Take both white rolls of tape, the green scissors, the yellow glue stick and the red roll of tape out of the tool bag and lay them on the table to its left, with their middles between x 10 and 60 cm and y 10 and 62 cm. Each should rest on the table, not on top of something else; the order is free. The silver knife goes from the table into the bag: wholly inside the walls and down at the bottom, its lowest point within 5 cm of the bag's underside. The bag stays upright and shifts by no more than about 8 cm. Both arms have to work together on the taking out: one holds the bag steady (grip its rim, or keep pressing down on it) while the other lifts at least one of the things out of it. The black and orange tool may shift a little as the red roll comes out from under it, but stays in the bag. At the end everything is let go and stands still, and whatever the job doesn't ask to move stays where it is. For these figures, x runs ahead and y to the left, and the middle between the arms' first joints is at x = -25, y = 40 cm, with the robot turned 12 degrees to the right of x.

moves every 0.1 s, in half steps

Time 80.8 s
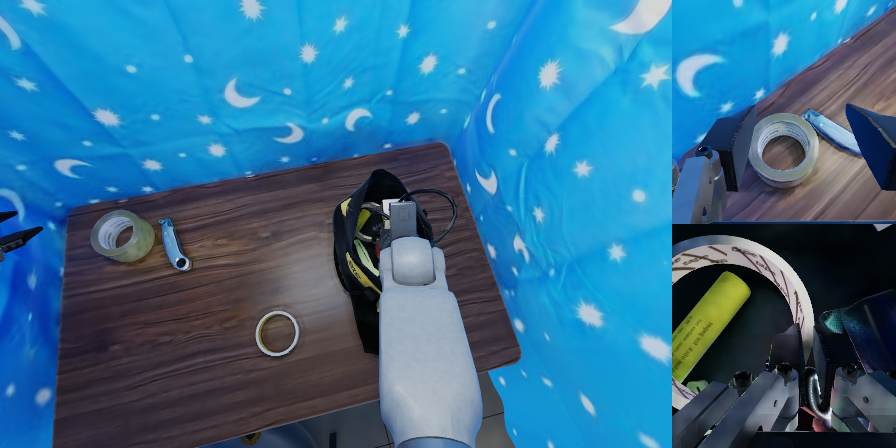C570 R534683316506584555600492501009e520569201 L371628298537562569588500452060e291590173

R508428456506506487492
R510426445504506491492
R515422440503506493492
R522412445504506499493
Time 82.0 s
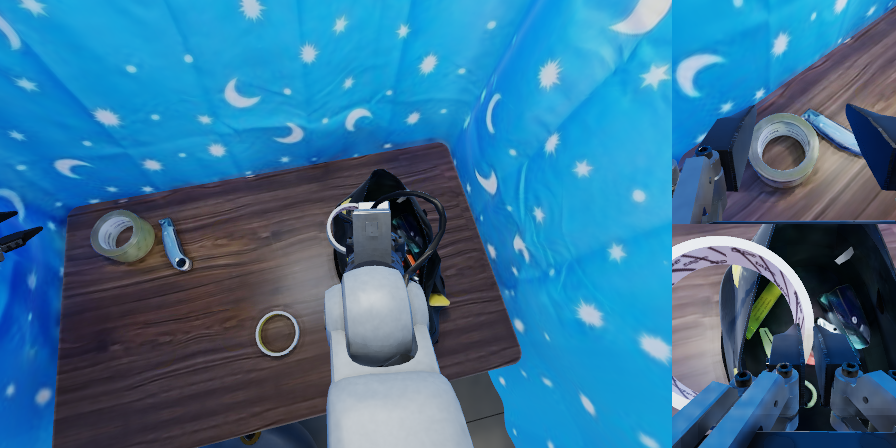C570 R518644299515581556599485496009e514541176 L371628298537562569588500452060e291590173

R382488522500492490493
R390506519498492490493e468506535
R396514520500494492493e485518539
R392532520499494496493
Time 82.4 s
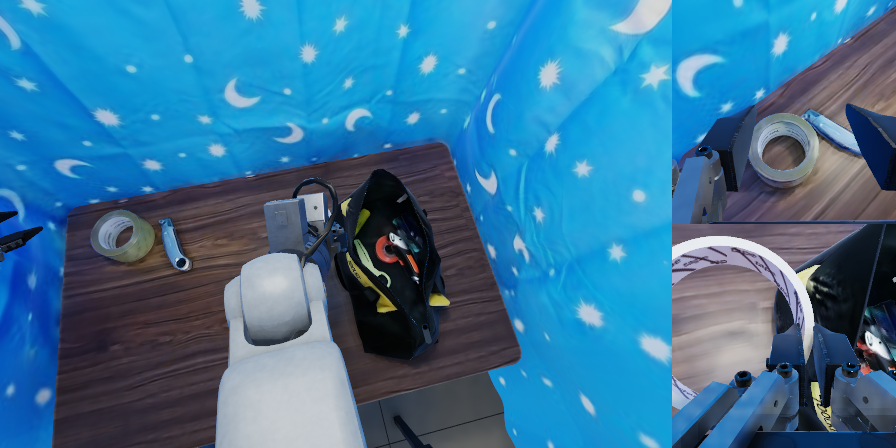C570 R497647302518581556597478500009e506542184 L371628298537562569588500452060e291590173

R390542521499494494493
R390558523499494492493e477546570
R389572525499492492493e489564580
R384588522498492498493
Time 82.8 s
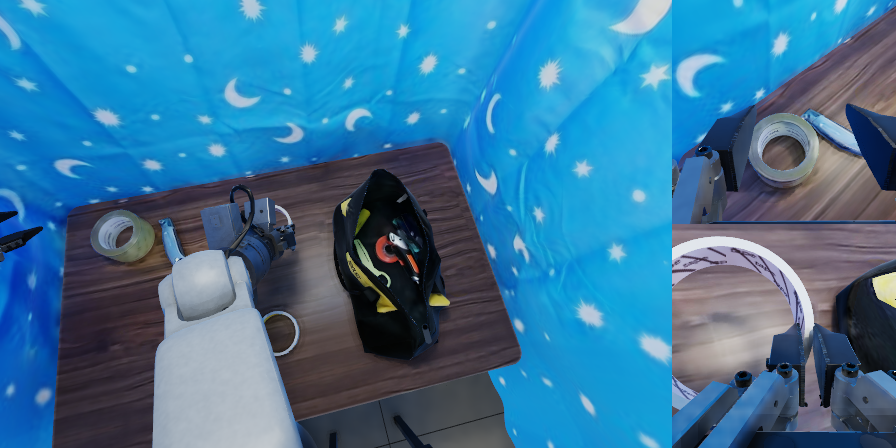C570 R475661306521581555596472505009e499551198 L371628298537562569588500452060e291590173

R390588521497494496493
R408580519497496496493e470576569
R420570519499496496493e491584563
R445564512
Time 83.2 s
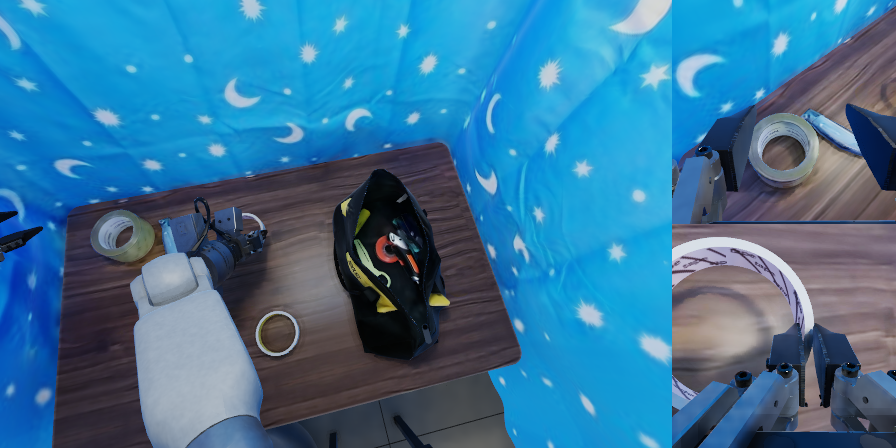C570 R458678308522581554595469509009e493566211 L371628298537562569588500452060e291590173

R463560509
R487548508e519558527
R497542507e535562524
R496532503
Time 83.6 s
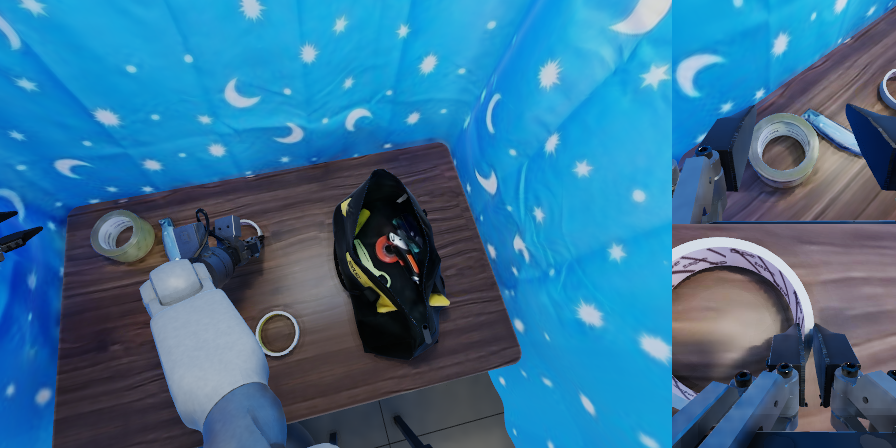C570 R456689309522581554594468509009e495577216 L371628298537562569588500452060e291590173

R494518503
R498508502e519524505
R500506500e519522505
R500506498
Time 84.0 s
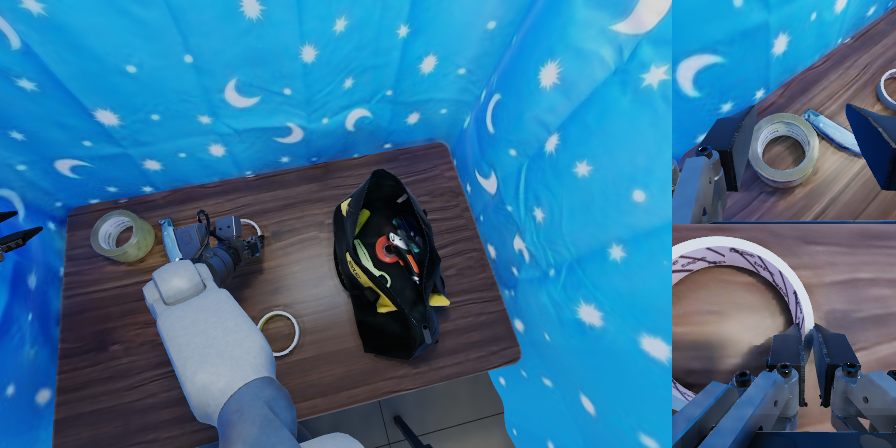C570 R455690310522581555595469509009e497580217 L371628298537562569588500452060e291590173

R500504498
hold
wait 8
R500504498498500500521
R500504498498500500521
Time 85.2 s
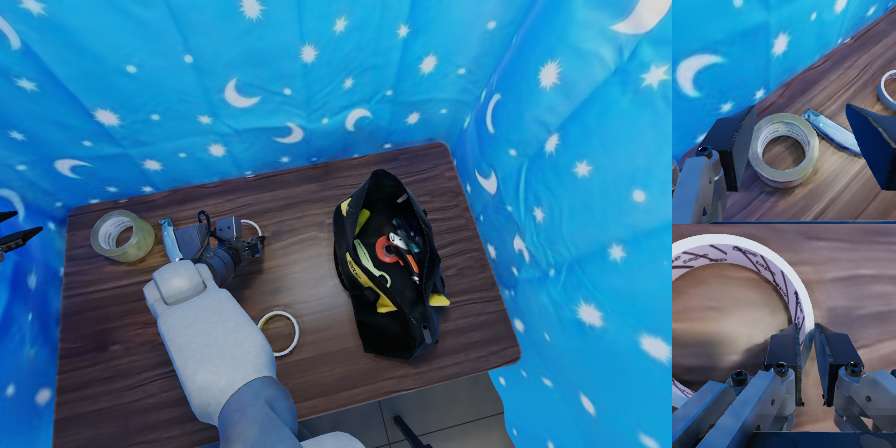C570 R455691309522581554595469509018e497581217 L371628298537562569588500452060e291590173

R500500502500500500516e517518503
R501494504500500500505e516516501
hold
R499496504
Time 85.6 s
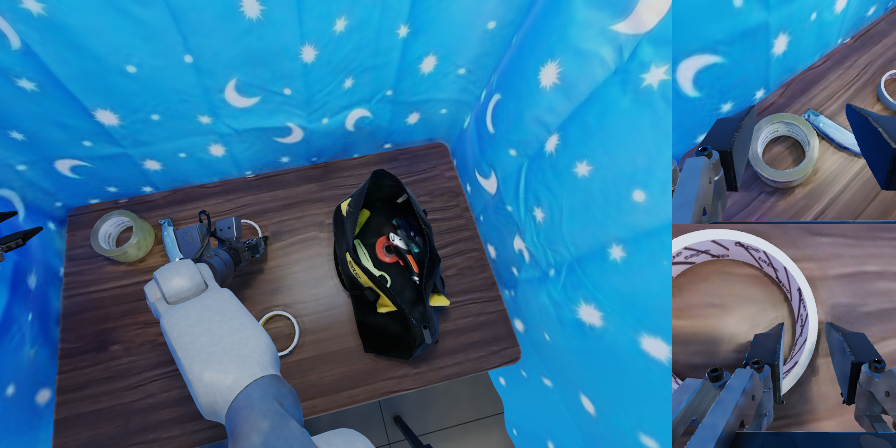C570 R455691309521582553595469509028e499583218 L371628298537562569588500452060e291590173

R501496504
hold
hold
hold
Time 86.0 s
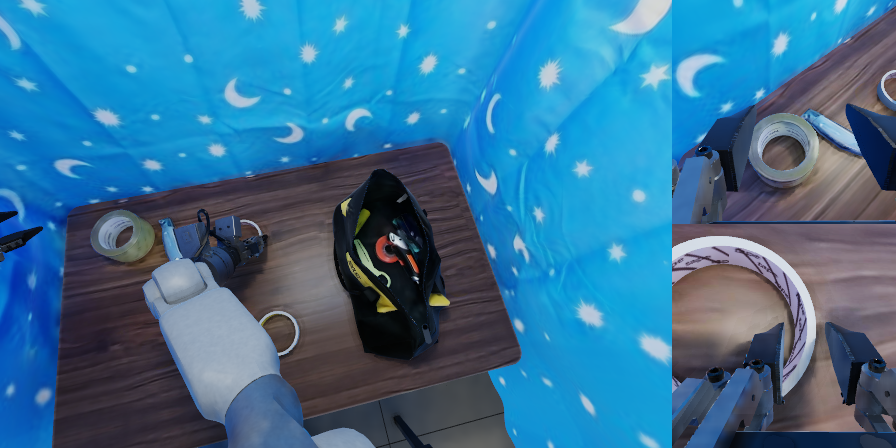C570 R455691310521582554595469509028e499583218 L371628298537562569588500452060e291590173

hold
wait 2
R500490498
R499482494
R496458489e529494490
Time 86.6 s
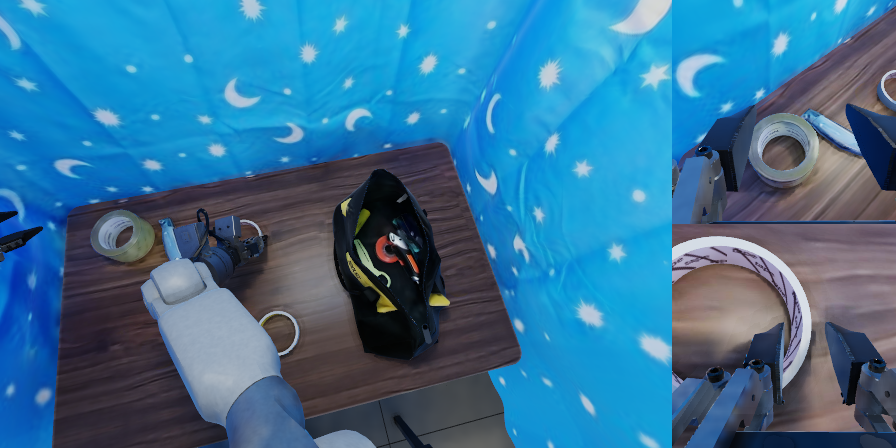C570 R455688309522582554594468509028e500582217 L371628298537562569588500452060e291590173

R495440483e536490485
R507436484501496504500
R524438487499492504500
R556428494496490503500
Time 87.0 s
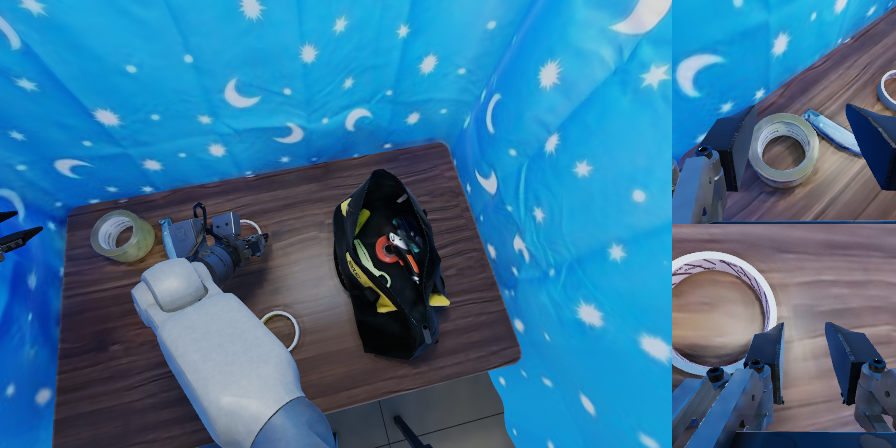C570 R460676306519583553595470513028e510577211 L371628298537562569588500452060e291590173

R570418493496486503500
R582412493497486505496
R583416488495488505500e543424425
R582422491494488503495e489382421
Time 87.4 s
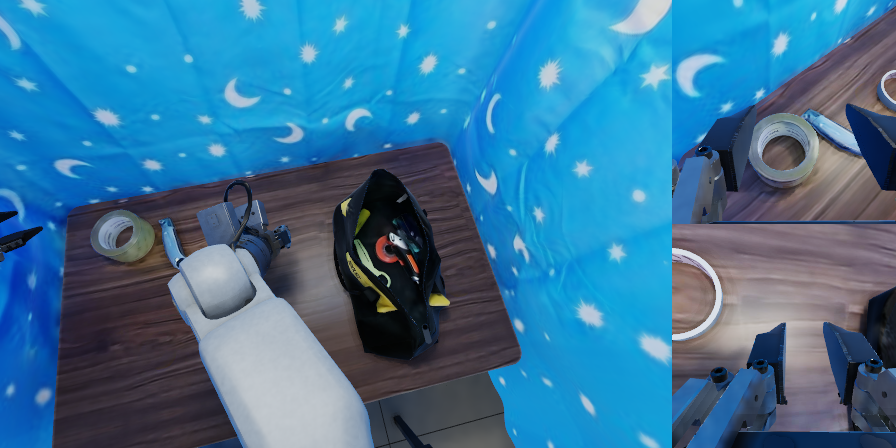C570 R474660304509586551594475525025e520566198 L371628298537562569588500452060e291590173

R592424493496490499500
R604434491494492499500
R606444490492492500500e449420445
R612456491489494498500e451444465
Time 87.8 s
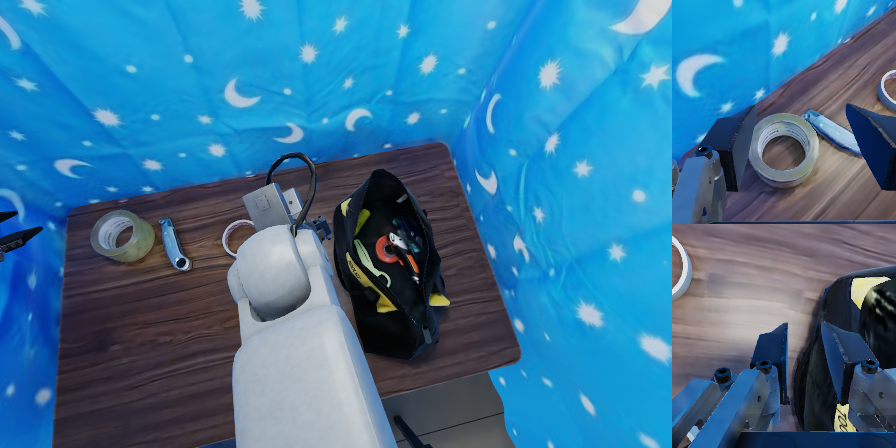C570 R491649301503589546591479535023e513548186 L371628298537562569588500452060e291590173

R616466490487494498500
R618488488482494499500
R613506485478494502500e484512525
R605534484473496499500
